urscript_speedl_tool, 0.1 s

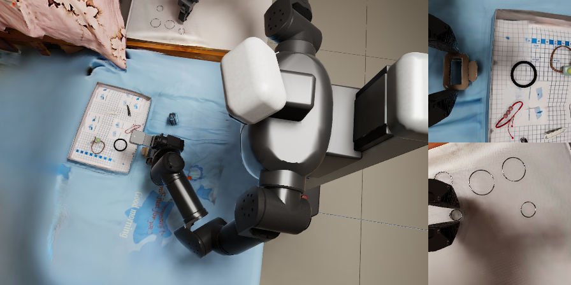R -132 1132 896, -22 97 14, 53 0 85, 19. L -266 1206 292, -47 87 11, 22 0 98, 55. Camera 1263, 0 96 27, 100 0 0

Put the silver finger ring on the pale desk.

speedl(in_tool([-0.001, -0.003, 0.000, 0.00, 0.00, 0.00]), a=5) # right
rq_move(211) # right
speedl(in_tool([-0.004, 0.003, 0.006, 0.00, 0.00, 0.00]), a=5) # left
rq_move(217) # left
